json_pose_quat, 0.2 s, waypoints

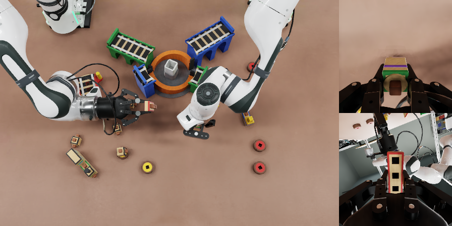R 549 -68 240, -2 100 0, -94 -2 33, 31. L 556 123 38, -3 -1 -100, -22 -98 2, 32. Camera 859 22 1059, -33 -1 -94, 0 100 -1
{"right": {"position": [0.549, -0.068, 0.240], "rotation": [0.402, -0.415, 0.573, 0.581], "gripper": 0.031}, "left": {"position": [0.556, 0.123, 0.038], "rotation": [0.007, 0.994, -0.110, -0.014], "gripper": 0.032}}

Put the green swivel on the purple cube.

{"right": {"gripper": 0.000}, "left": {"position": [0.556, 0.131, 0.038], "rotation": [-0.001, 0.992, -0.122, -0.023], "gripper": 0.000}}
